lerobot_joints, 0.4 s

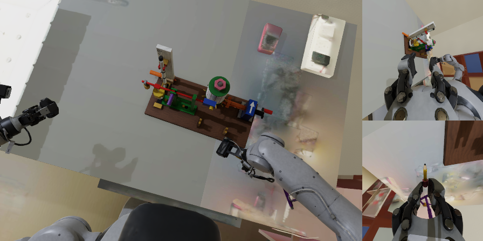R joints 39 -43 -42 -112 6 -17 69, 352 -226 80, -5 -2 -100, 96 -27 -4, 12. L joints -14 33 7 -107 -61 -18 -55, 335 439 304, 74 -63 -24, -14 -49 86, 32. Camera 242 4 1031, 21 6 -98, 26 -97 0
{"right_j1.pos": 39.0, "right_j2.pos": -42.6, "right_j3.pos": -41.7, "right_j4.pos": -112.1, "right_j5.pos": 6.2, "right_j6.pos": -17.3, "right_j7.pos": 69.2, "right_grip.pos": 10, "left_j1.pos": -13.6, "left_j2.pos": 33.3, "left_j3.pos": 6.7, "left_j4.pos": -107.3, "left_j5.pos": -61.3, "left_j6.pos": -18.2, "left_j7.pos": -55.2, "left_grip.pos": 26}

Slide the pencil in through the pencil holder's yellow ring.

{"right_j1.pos": 39.0, "right_j2.pos": -47.9, "right_j3.pos": -37.8, "right_j4.pos": -108.0, "right_j5.pos": 18.6, "right_j6.pos": -1.9, "right_j7.pos": 70.6, "right_grip.pos": 0, "left_j1.pos": -13.6, "left_j2.pos": 33.3, "left_j3.pos": 6.7, "left_j4.pos": -107.3, "left_j5.pos": -61.3, "left_j6.pos": -18.2, "left_j7.pos": -55.2, "left_grip.pos": 27}
